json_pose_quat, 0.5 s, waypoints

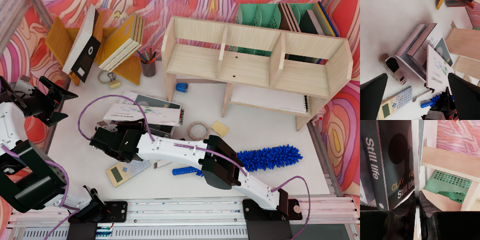R 296 154 147, 88 3 -48, 48 -7 88, 5. L 332 414 207, 71 -27 -65, 40 -60 70, 93. Camera -112 14 849, 50 0 -86, -1 -100 -1
{"right": {"position": [0.296, 0.154, 0.147], "rotation": [0.338, 0.624, 0.590, 0.385], "gripper": 0.005}, "left": {"position": [0.332, 0.414, 0.207], "rotation": [0.289, 0.839, 0.344, 0.306], "gripper": 0.093}}

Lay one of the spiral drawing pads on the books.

{"right": {"position": [0.300, 0.156, 0.143], "rotation": [0.346, 0.623, 0.586, 0.386], "gripper": 0.000}, "left": {"position": [0.332, 0.414, 0.208]}}
